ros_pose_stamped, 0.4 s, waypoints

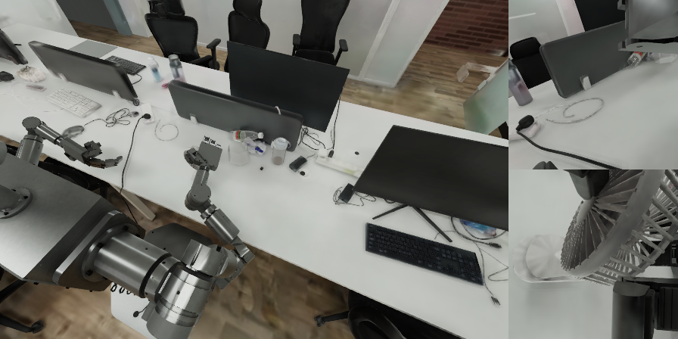R 479 -71 198, 5 65 -76, -96 24 14, 47, tips -59 -63 139, -73 -123 140, -43 -129 132, -5 -90 65. L 364 431 147, 92 2 -39, 2 -100 -1, 129, tips -62 47 147, -95 192 126, -74 219 119, -11 105 32. Camera 15 -537 940, 54 22 -81, 38 -92 1
right_pose: {position: {x: 0.4787, y: -0.0710, z: 0.1984}, orientation: {x: -0.555, y: 0.755, z: 0.264, w: 0.229}}
right_gripper: {position: 0.0473}
right_thumb: {thumb_x: -0.0589, thumb_y: -0.0627, thumb_z: 0.1387}
right_index: {index_x: -0.0731, index_y: -0.1228, index_z: 0.1398}
right_middle: {middle_x: -0.0433, middle_y: -0.1290, middle_z: 0.1322}
right_ring: {ring_x: -0.0055, ring_y: -0.0901, ring_z: 0.0647}
left_pose: {position: {x: 0.3643, y: 0.4306, z: 0.1468}, orientation: {x: -0.834, y: -0.003, z: -0.551, w: 0.008}}
left_gripper: {position: 0.1290}
left_thumb: {thumb_x: -0.0617, thumb_y: 0.0470, thumb_z: 0.1467}
left_index: {index_x: -0.0948, index_y: 0.1919, index_z: 0.1261}
left_middle: {middle_x: -0.0736, middle_y: 0.2188, middle_z: 0.1193}
left_ring: {ring_x: -0.0111, ring_y: 0.1048, ring_z: 0.0323}

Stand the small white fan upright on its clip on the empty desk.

right_pose: {position: {x: 0.5249, y: 0.0616, z: 0.1849}, orientation: {x: -0.556, y: 0.753, z: 0.264, w: 0.233}}
right_gripper: {position: 0.0000}
right_thumb: {thumb_x: -0.0590, thumb_y: -0.0630, thumb_z: 0.1387}
right_index: {index_x: -0.0730, index_y: -0.1227, index_z: 0.1398}
right_middle: {middle_x: -0.0432, middle_y: -0.1288, middle_z: 0.1321}
right_ring: {ring_x: -0.0056, ring_y: -0.0899, ring_z: 0.0639}
left_pose: {position: {x: 0.3645, y: 0.4306, z: 0.1470}, orientation: {x: -0.834, y: -0.003, z: -0.551, w: 0.009}}
left_middle: {middle_x: -0.0737, middle_y: 0.2189, middle_z: 0.1192}
